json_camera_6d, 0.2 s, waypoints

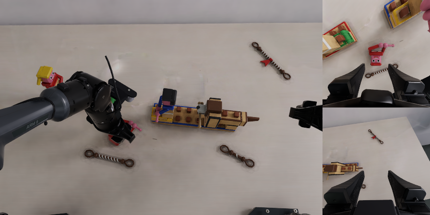R 347 12 548, 9 -13 99, 99 15 -7, 64. L -132 63 675, 3 44 90, 80 53 -28, 63. Camera 698, 0 -47 -88
{"right": {"position": [0.347, 0.012, 0.548], "rotation": [0.135, -0.981, -0.139, 0.987, 0.146, -0.071], "gripper": 0.064}, "left": {"position": [-0.132, 0.063, 0.675], "rotation": [0.597, -0.729, 0.335, 0.801, 0.527, -0.283], "gripper": 0.063}}

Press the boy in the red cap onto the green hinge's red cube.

{"right": {"position": [0.346, 0.015, 0.550], "rotation": [0.126, -0.985, -0.121, 0.988, 0.136, -0.072], "gripper": 0.064}, "left": {"position": [-0.136, 0.071, 0.684], "rotation": [0.605, -0.707, 0.368, 0.797, 0.531, -0.289], "gripper": 0.063}}
